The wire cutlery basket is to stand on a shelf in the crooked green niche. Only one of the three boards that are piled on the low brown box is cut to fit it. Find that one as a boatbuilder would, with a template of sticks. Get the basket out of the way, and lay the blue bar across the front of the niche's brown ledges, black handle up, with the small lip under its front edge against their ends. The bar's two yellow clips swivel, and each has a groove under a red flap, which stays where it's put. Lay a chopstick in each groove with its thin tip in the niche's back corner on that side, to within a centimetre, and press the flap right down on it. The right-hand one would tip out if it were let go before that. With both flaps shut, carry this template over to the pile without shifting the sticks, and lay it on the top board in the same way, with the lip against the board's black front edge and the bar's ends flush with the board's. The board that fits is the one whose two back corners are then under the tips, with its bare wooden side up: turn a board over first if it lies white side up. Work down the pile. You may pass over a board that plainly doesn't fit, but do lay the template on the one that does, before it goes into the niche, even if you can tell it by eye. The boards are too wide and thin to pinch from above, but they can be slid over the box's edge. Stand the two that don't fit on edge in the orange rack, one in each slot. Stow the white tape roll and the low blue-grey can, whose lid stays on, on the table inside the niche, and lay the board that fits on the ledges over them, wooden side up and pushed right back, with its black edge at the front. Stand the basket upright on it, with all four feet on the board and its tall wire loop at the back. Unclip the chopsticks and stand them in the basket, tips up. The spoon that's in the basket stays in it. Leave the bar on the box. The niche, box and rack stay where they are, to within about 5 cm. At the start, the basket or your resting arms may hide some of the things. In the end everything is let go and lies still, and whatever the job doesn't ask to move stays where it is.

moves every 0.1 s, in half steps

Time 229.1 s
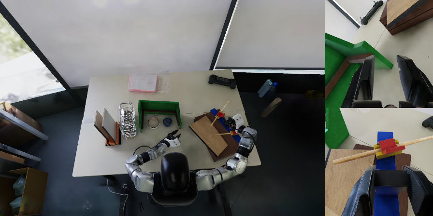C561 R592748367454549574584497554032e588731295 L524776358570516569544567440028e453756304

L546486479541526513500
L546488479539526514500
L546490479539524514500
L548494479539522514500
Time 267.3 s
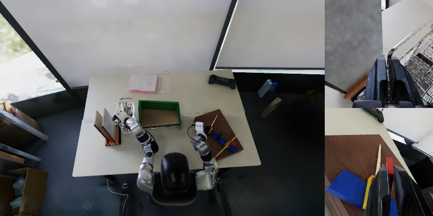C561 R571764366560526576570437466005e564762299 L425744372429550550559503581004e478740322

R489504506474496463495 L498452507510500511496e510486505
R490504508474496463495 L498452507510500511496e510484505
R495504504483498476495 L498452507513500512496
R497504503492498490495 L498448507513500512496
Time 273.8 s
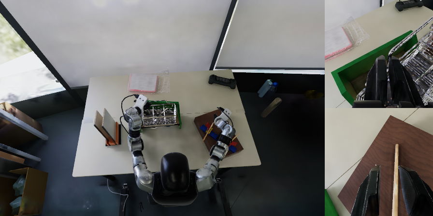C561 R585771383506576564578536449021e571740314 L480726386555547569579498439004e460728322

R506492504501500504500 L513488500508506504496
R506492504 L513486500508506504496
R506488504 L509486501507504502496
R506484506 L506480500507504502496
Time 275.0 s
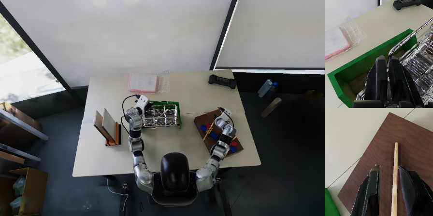C561 R585772382504577564577538449021e572739314 L481727386556547568578499437004e460729322

R506484504 L504478501507502502496
R506482504 L504478501507502502496
R506482506 L504478499507502502496
R506484504 L504476499507502502496
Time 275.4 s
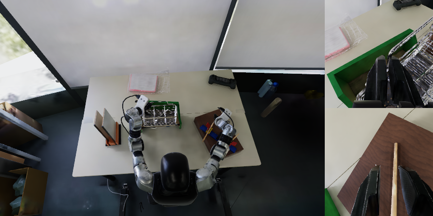C561 R585772382505577564577538449021e572739314 L481727386556547568578498437004e460729322

R506484504 L504476499508502504496
R506498506497502491500 L502484512510502503496
R509512507488504483500 L499492526510502503496
R512524509482508479495 L496496537509502501496
R511530507480508480495 L495496538509502501496
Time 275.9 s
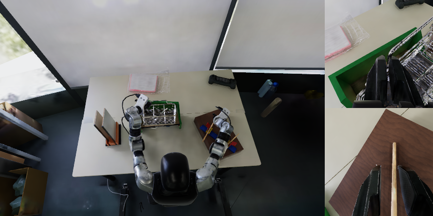C561 R585775383511581557578528445018e570736316 L480731390556547568578498437004e461729322

R512518504488506485480 L498494537511502500496
R511508500494502489483 L500494536513502500496
R507498502 L503492527511502500496
R504498501 L504490516511504502496
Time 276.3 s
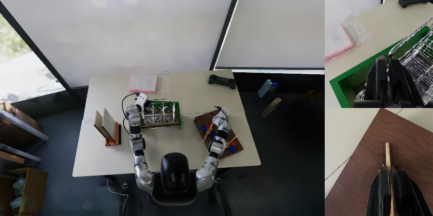C561 R586777384515583554579523443004e568734318 L479735395556547568578498438004e462727323

R504498501 L505488509511504502496
R504498501 L506490504511504502496
R504498501 L505500502506502504496
R504498501 L505506502502500506496
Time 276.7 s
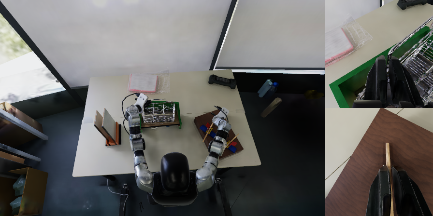C561 R586777384516583554579523443004e568734318 L479736395557544569577500436004e462728323

R504498501 L505512502500500506496
R504498501 L504518501498500507496
R504498501 L504522501494500506496
R504498499 L504526501492500507496
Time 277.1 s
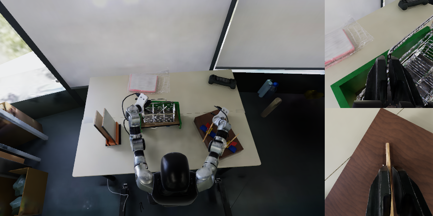C561 R586777384516582554579523443004e568734318 L479736396557544570577502436004e462729323

R504498499 L504532499492500507496
R502496499 L504530499492500507496
R504496501 L504530499492500507496
R504498501 L503530497492500507496
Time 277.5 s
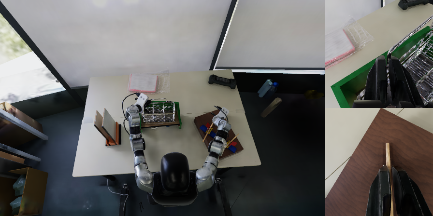C561 R586777384516582554579523443004e568734318 L479736396557544570577502436004e462729323

R504498499 L503528497492500507496
R504498499 L501530497492500507496
R502496499 L501530497492500507496
R502498499 L502530499492500507496
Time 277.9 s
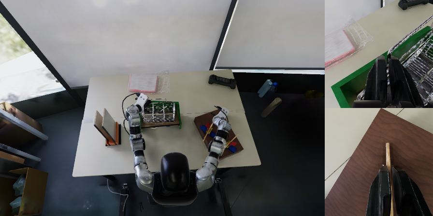C561 R586777384516582555579523443004e568734318 L479736396557544570577503436004e462729323

L504528499491498505496
R502496499 L501530497491498505496
L501528497491498505496
L503528497491500505496
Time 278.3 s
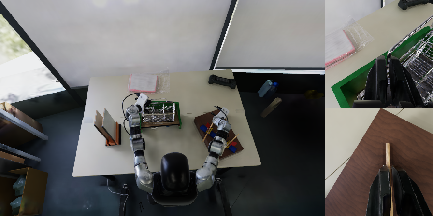C561 R586777384516582554579522443004e568734318 L479736396557543570577503436004e462729323

L503530497489500506496
L503528497491500505496
R502480499 L501534497490498508514
R503462501 L501540497488498508512
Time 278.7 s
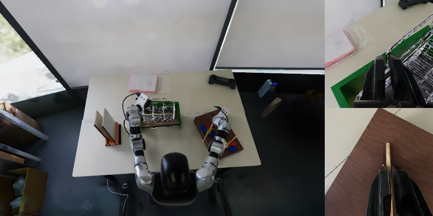C561 R586777383517583552579520442004e569734318 L479736396557544570576504436011e462729323

R508436499 L501546497486498509514
R516416498506500500497 L497550497484498508506
R499412503515494501497 L494548496484496508500
R480412509523486500497 L494546494483496506500
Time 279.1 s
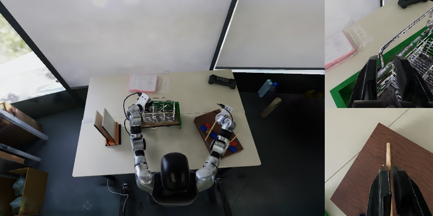C561 R588765382517582555580521444004e570731318 L480736397557544570576506435021e463728323

R478430514522488501497 L493546492485496505500
R470432517523486498497 L493546492485496505500
R462428518527482499497 L494546494484496504500
R462428520529482498497 L494546494482496504500
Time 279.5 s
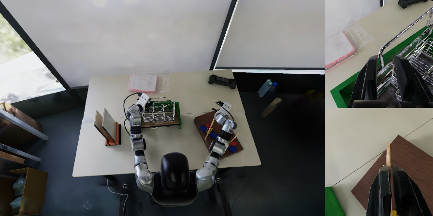C561 R583754384512574566585526455004e570733318 L480736397556544570576506435021e462729323

R464428517529482498497 L479532476482496504500
R458424519531480497497 L465518455482496504500
R463432515527482499497 L459512455485494505500
R461432516527482499497 L457502456492494501500
